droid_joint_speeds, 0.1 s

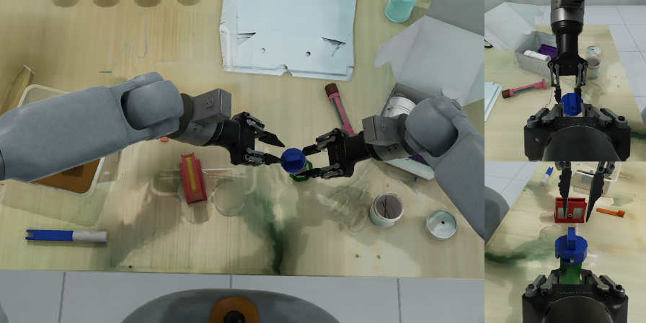R joints -8 41 -51 73 29 6 -58, 487 -120 65, -3 71 -71, 99 13 9, 34. L joints -28 -58 89 -89 -70 11 30, 480 -77 154, 1 -71 -71, -100 -2 0, 30. Camera 91 -19 1251, 32 1 -95, 3 -100 0

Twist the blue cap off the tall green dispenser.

[-0.21, -0.03, 0.11, -0.18, 0.49, 0.28, -0.02, 1.00, 0.10, 0.05, -0.15, 0.01, 0.13, 0.10, 0.04, 0.71]
